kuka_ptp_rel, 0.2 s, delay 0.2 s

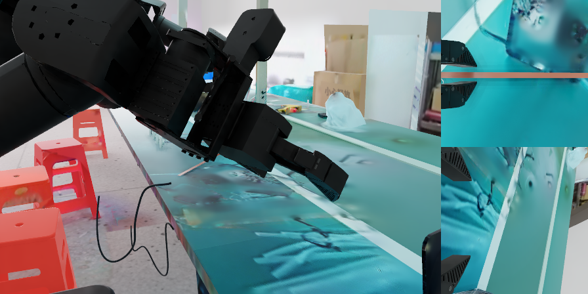R joints 28 -21 -50 -134 -9 53 62, 366 -451 154, 74 30 -60, 37 -93 -1, 108. L joints -88 35 -117 -55 4 -37 -54, 507 202 23, -1 -23 -97, -57 81 -18, 24. Camera 85 -878 340, 34 91 -26, 94 -35 0

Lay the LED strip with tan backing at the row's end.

L: PTP_REL {A1 -0.05, A2 -0.01, A3 -0.01, A4 -0.06, A5 0.01, A6 0.00, A7 -0.03}
L: GRIP(20.5)
